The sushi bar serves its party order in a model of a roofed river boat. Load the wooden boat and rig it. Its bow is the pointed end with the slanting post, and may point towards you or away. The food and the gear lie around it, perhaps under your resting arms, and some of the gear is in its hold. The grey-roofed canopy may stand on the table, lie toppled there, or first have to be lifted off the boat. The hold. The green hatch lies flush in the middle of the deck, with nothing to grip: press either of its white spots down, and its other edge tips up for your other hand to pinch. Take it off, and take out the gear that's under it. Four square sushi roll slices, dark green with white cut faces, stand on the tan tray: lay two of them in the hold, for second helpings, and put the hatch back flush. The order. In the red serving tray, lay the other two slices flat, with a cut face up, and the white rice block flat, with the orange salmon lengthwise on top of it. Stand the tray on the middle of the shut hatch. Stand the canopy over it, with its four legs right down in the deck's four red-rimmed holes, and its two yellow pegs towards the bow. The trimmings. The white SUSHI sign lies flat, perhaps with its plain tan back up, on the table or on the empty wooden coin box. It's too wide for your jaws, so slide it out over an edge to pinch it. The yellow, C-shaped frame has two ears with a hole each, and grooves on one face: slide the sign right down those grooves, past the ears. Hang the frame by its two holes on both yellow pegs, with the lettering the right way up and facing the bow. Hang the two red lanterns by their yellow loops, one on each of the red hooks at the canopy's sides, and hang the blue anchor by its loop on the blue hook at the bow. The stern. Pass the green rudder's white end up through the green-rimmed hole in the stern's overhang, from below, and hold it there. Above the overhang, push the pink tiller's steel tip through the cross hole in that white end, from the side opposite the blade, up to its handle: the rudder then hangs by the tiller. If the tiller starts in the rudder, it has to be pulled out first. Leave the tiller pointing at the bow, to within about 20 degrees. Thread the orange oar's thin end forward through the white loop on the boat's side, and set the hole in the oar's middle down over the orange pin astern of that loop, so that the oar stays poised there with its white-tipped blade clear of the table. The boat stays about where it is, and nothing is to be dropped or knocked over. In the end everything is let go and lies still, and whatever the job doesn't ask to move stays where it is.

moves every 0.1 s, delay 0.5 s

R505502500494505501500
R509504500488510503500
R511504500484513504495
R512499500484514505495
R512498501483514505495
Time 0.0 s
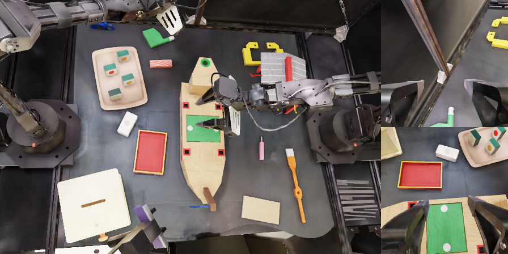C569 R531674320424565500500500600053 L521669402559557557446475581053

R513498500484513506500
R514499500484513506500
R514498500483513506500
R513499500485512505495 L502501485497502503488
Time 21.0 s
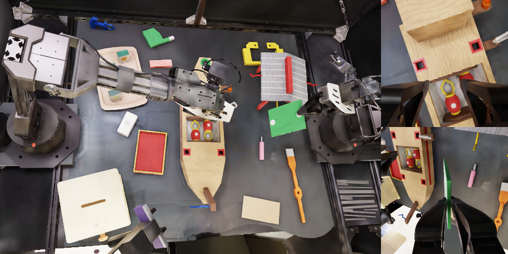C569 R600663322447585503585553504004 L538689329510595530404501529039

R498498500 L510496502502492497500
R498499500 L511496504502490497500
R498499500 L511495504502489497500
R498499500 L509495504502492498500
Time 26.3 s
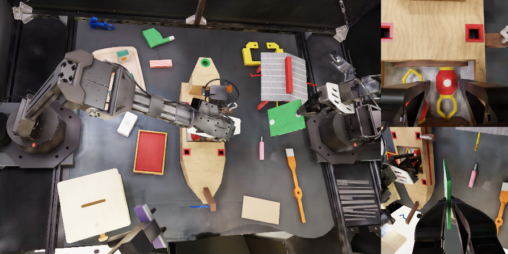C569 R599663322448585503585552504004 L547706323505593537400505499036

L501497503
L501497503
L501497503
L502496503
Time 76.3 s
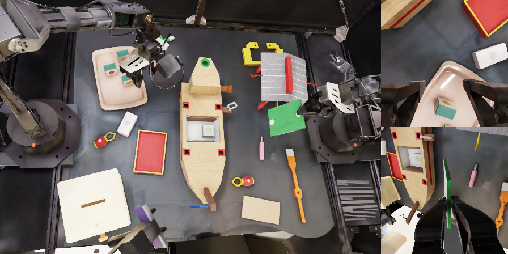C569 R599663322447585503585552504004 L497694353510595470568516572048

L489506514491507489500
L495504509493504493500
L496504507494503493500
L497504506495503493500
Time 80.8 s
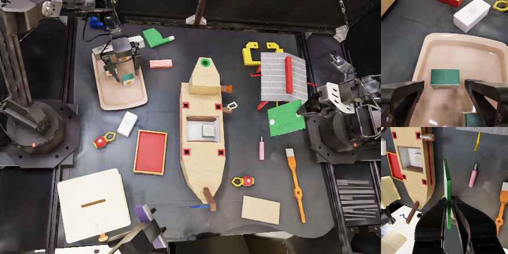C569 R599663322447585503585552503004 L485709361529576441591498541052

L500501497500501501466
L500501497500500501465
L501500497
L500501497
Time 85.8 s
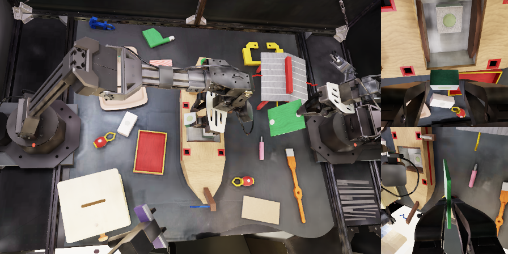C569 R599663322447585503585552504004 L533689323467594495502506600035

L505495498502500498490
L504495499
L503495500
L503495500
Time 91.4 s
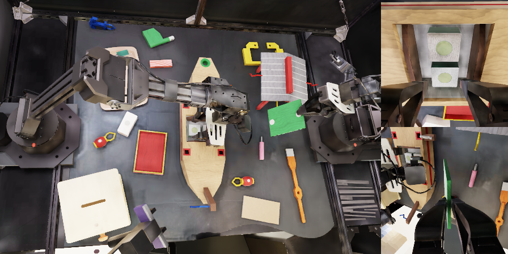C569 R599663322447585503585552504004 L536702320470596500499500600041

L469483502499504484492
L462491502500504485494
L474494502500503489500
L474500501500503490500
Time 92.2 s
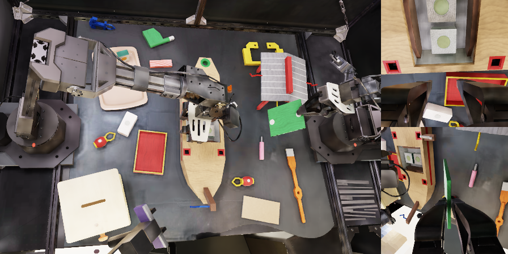C569 R599663322447585503585552504004 L525695320482598500502501600031

L483505502501502495500
L486504502501502495500
L490503502501501496500
L491502501501501496500
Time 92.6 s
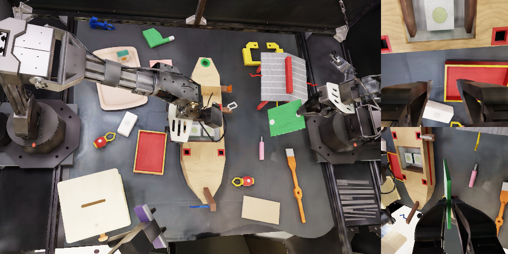C569 R599663322447585503585552504004 L516697319491600500505501600031

L492502502501501497500
L492502502500501497500
L493502501500502497500
L494502502501501497500
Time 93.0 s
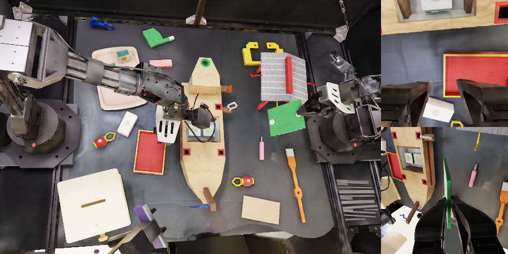C569 R599663322447585503585552504004 L510700319496600500506501600031

L496500502
L498499502
L499499502
L500499502
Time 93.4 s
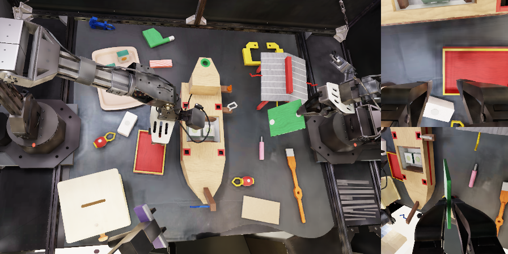C569 R599663322447585503585552504004 L507701319498600500507500600031

L499499502
L500499502
hold
hold
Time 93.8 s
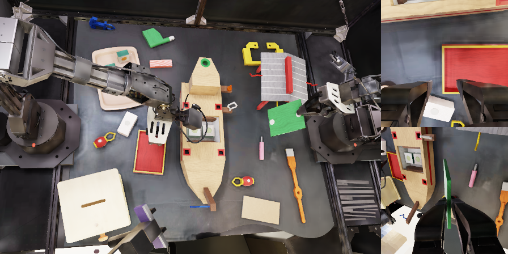C569 R599663322447585503585552504004 L506702319500600500507500600031

L500499502
L499499502
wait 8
R486505499500500503496
R471509497499499507496
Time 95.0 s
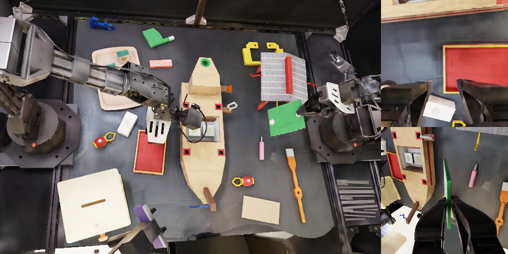C569 R599663322447585503585552504004 L506701319500600500508500600031

R462514497499498509496
R474511498499499506496
R474513498499499506496
R470515499499499508496
R464517498499499510496
R463518499499499512496
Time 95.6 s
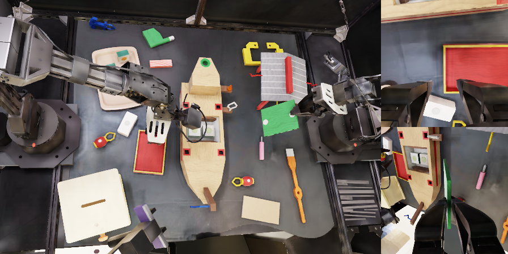C569 R593664322443582502582557504004 L506701319501600500507499600031

R463519500499500512496
R469516501499500511496
R471517502499501512496
R472517503499501513496
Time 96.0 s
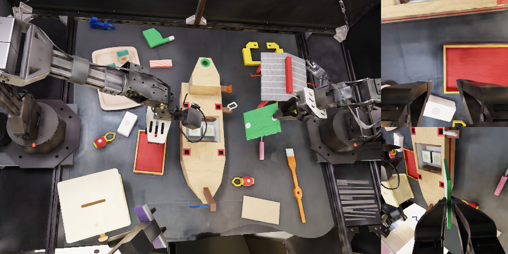C569 R583669320436577500577564504004 L506701319501600501507499600031

R477513503499501511496
R482511504500501511496
R485511505500501510496
R488510505500502510496
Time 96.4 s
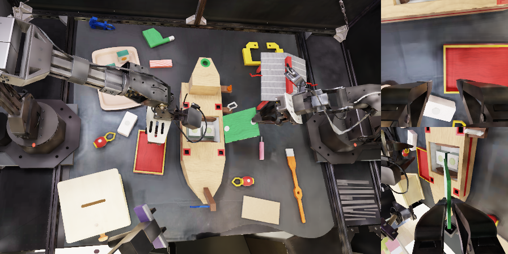C569 R571674319427569498569573504004 L506701319501600501507499600031

R490507504500502508496
R494506504500502507496
R495505504500501507496
R496505504501501507496
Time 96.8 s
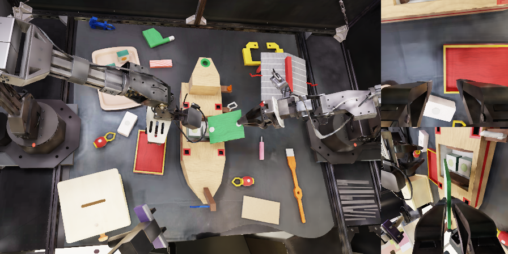C569 R562680319418558498557582503004 L506701319501600501507499600031

R496504504500501506496
R497504505500502506496
R498504505500502506496
R500502504500501504496
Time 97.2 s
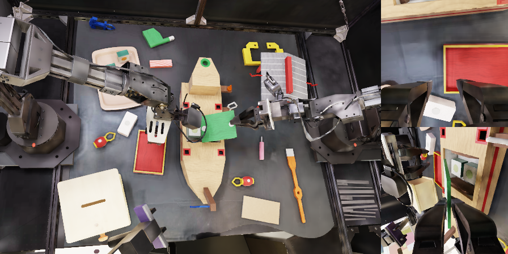C569 R558683320413550499550587502004 L506701319501600501507499600031

R501499503
R502498503
R503498503
R503499503
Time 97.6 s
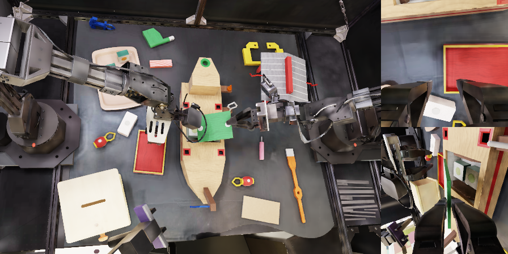C569 R556686320410544499544590502004 L506701319501600501507499600031

R502498503
R502498503
R502498503
R502497503
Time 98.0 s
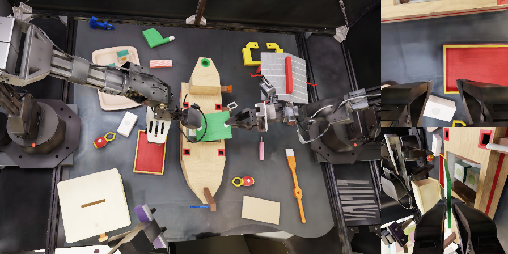C569 R556686320409542499542591503004 L506701319501600501507499600031

R502497503
R503498503
R502497503
R502498502
R502497503
R502497503
R502497502
R502498502
R502497503
R496499503500502503496
R490501503500502504496
R487503503500502505496
R486503504500502505496
R488506502500502506496
R489505503500502507496
R492501501500501506496
R497500501500501506496
R499499501500500506496
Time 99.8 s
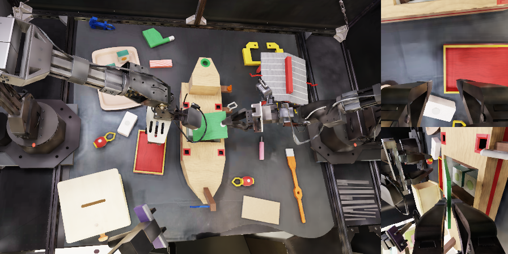C569 R553689322409541501541591501004 L506701319501600501507499600031

R501501501500501506496
R504502501500501505496
R504502501500501505496
R504501501499500504496
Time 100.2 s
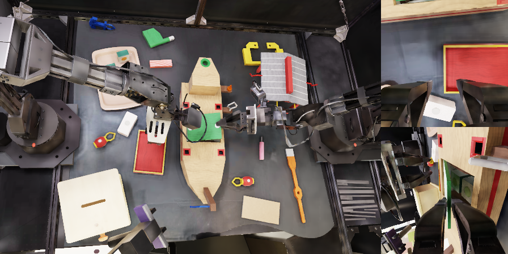C569 R550693322407536502536593501004 L506701319501600501507499600031

R504499502
R502497502
R501495502
R501495502
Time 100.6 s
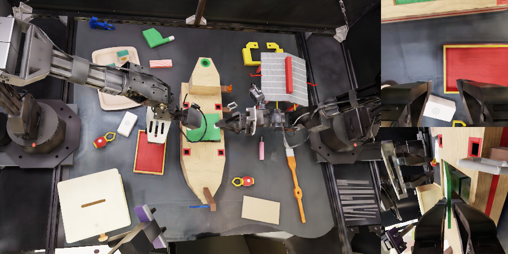C569 R550695322405531502531595501004 L506701319501600501507499600031

R501495501
R501494501
R500494502
R501495502
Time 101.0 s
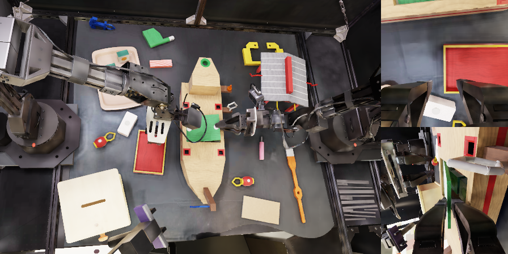C569 R550695321404529501529596500004 L506701319501600501507499600031

R501494502
R501494502
R500494502
R501494502
R501494502
R501494502
R501495502
R501494502
R501494502
R501495501
R501495502
R501494502
R501494502
R500494502
R501494501
R500494502
R501494502
R501494501500501501514
R501494502500501501507
R500494502
R500493502
R500492501
R500492501
R500493502
R504491501
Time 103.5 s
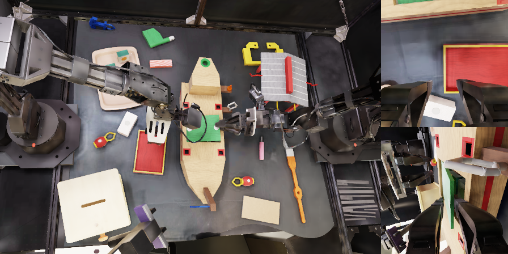C569 R550696322405530502530595500012 L506701319501600501507499600031

R508489501501501503500
R513488501
R514487501
R516486499
R518487499
R523484498
R527483497
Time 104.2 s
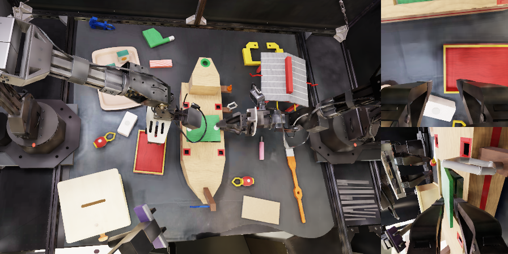C569 R552696322405530502530595500011 L506701319501600501507499600031

R518482501500500497500
R507482505500501492500
R503481507501501488506
R501477511501502488506
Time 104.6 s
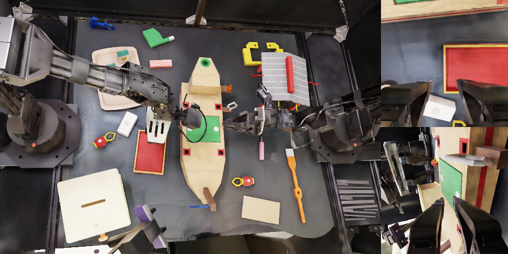C569 R556694322405530503530595500011 L506701319501600501507499600031

R505473511500502489508
R509471510500502489500
R514469509500501489506
R517467508500501489500
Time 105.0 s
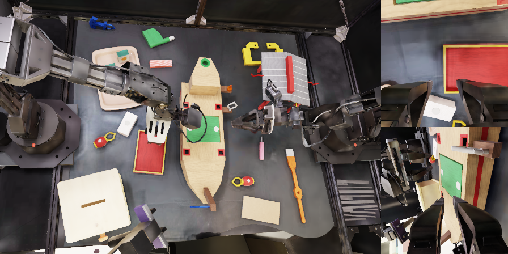C569 R562690322407537502537593500012 L506701319501600501507499600031

R524466507500501489505
R528465506500501489500
R535466504500500488506
R539467504500500488500
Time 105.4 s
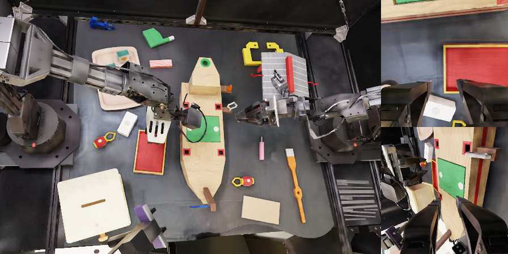C569 R564684325414551504552586501021 L506701319501600501507499600031

R539471503500500488505
R535477501500500489500
R529482501500500491500
R519486501500500494500
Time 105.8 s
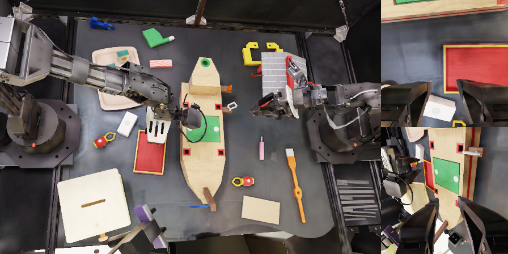C569 R573674327424565504565576501027 L506701319501600501507499600031

R515489502500500495500
R514490502500499495500
R513491501500500495500
R511490501500500496500
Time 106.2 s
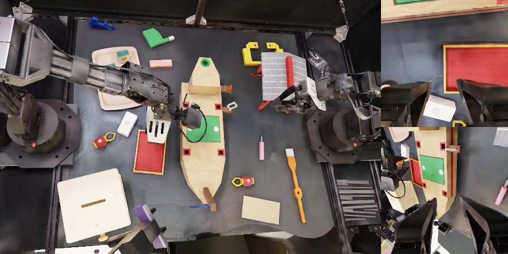C569 R586667328435576504576565502032 L506701319501600501507499600031

R509491500500500497500
R508493500500500497500
R507493501500500498500
R507494501500500497500
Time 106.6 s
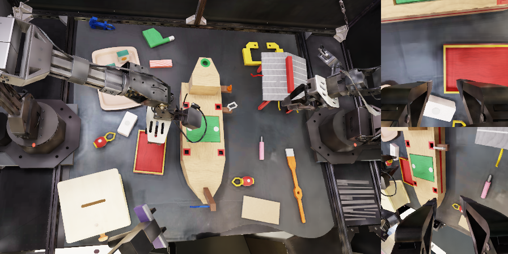C569 R592665328441581503581559503032 L506701319501600501507499600031

R505493501
R503494501
R500494501
R499495502
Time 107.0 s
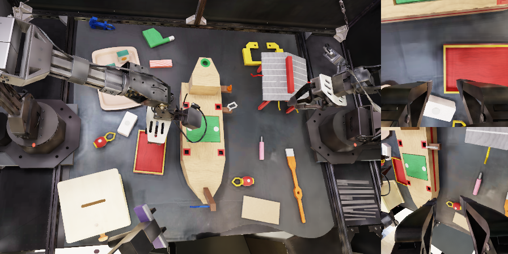C569 R596664328446584503584554504032 L506701319501600501507499600031

R499495501
R498495501
R498495501
R499495501
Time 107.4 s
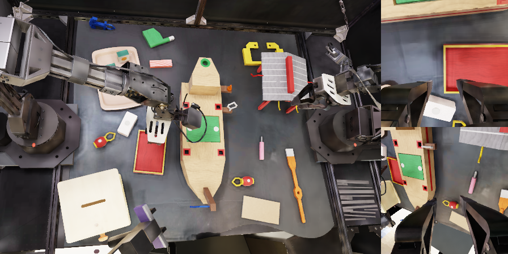C569 R598663328448586503586552504032 L506701319501600501507499600031

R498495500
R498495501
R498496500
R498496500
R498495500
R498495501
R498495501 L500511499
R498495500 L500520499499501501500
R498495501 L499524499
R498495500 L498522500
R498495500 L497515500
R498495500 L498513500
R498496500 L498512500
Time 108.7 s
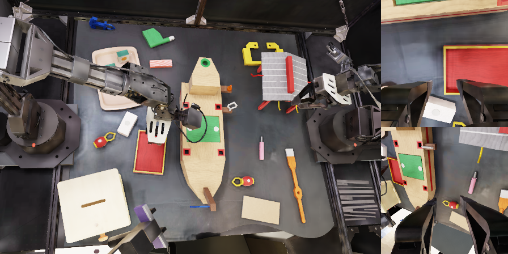C569 R598663328448586503586552504032 L506703319501600501507499600031

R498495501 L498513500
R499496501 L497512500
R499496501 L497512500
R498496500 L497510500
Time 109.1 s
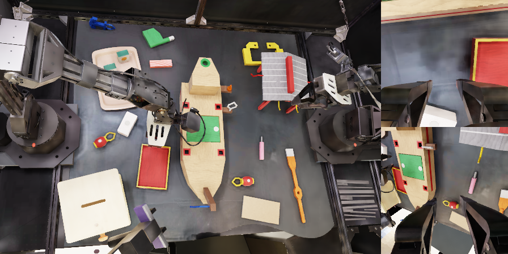C569 R598663328448585503586552504032 L507708319501600500508500600031

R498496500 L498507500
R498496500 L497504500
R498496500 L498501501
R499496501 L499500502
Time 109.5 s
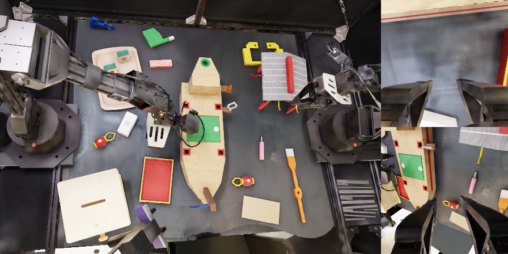C569 R598663328448585503586552504032 L507712319501600500508500600031

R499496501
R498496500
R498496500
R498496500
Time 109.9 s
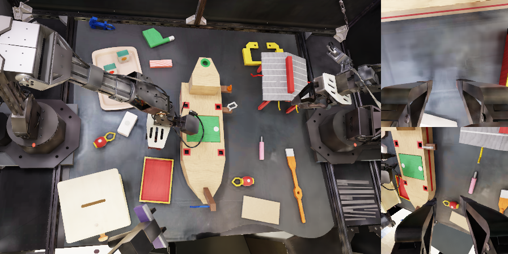C569 R598663328448585503586552504032 L507713319501600500508500600031

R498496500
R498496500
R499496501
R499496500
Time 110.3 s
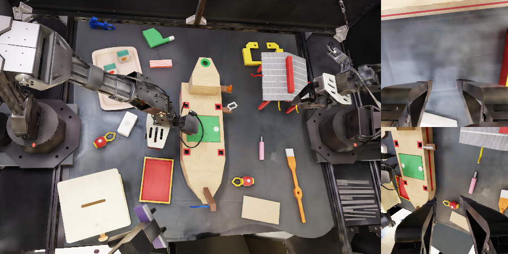C569 R598663328448585503586552504032 L506713319500600500508500600031

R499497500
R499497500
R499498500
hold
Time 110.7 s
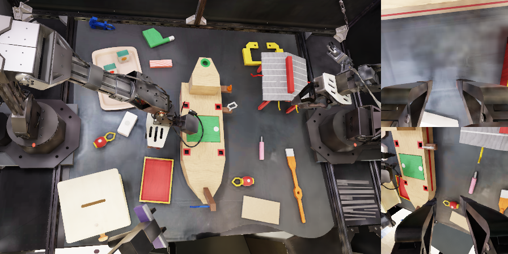C569 R598663328448585503585552504032 L506713319500600500508500600031

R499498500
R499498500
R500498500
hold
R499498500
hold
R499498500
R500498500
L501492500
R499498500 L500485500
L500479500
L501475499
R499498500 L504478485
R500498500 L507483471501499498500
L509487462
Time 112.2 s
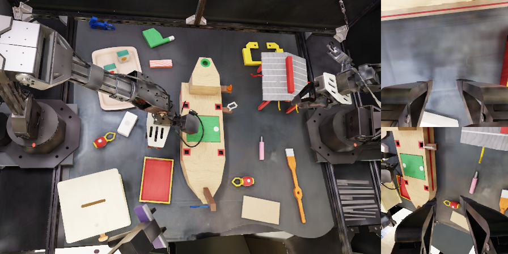C569 R598662328448585503585552504032 L506712319499600500508500600031

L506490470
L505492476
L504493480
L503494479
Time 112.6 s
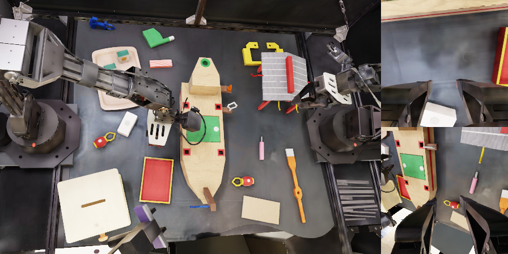C569 R598662328448585503585552504032 L507706318499600500507500600031

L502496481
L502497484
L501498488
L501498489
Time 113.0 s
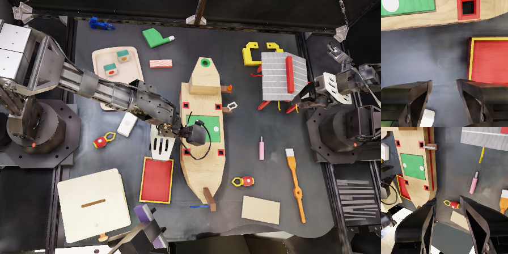C569 R598662328448585503585552504032 L509703308501600500507500600031

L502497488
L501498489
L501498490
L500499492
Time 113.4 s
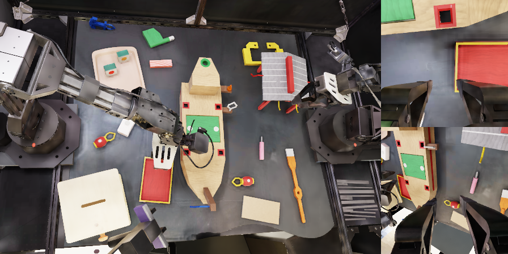C569 R598662328447585503585553504032 L511702303501600500507500600031

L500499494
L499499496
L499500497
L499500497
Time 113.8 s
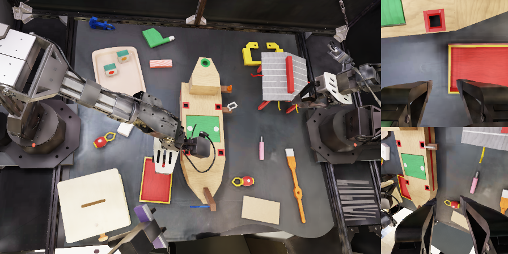C569 R598662328447585503585553504032 L512702300501600500507500600031

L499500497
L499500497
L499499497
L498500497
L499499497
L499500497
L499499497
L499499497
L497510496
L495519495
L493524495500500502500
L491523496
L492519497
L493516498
